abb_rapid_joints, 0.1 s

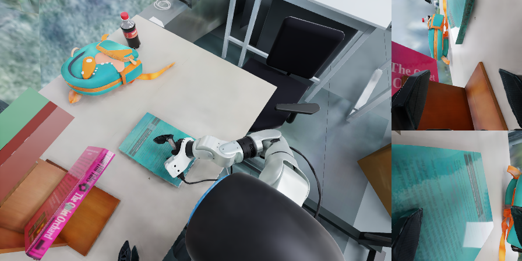R joints -28 -46 42 -36 -26 45 27, 309 -59 68, 74 44 -51, 60 -8 80, 79. L joints 43 57 23 -18 51 -45 23, 170 180 85, 71 -67 -24, -17 17 -97, 67. Camera 86 30 672, 29 -32 -90, -74 -67 0
T_ROB_R: MoveAbsJ [-27.9,-46.4,42.1,-36.4,-26.2,45.3,27.4], vmax, fine, tool0;
T_ROB_R: g_MoveTo 78.8;
T_ROB_L: MoveAbsJ [43.5,57.1,22.5,-18.2,51.4,-45.3,22.9], vmax, fine, tool0;
T_ROB_L: g_MoveTo 67.2;

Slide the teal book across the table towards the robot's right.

T_ROB_R: MoveAbsJ [-15.0,-58.0,30.5,-38.7,-17.0,35.2,26.3], vmax, fine, tool0;
T_ROB_R: g_MoveTo 80.2;
T_ROB_L: g_MoveTo 67.6;
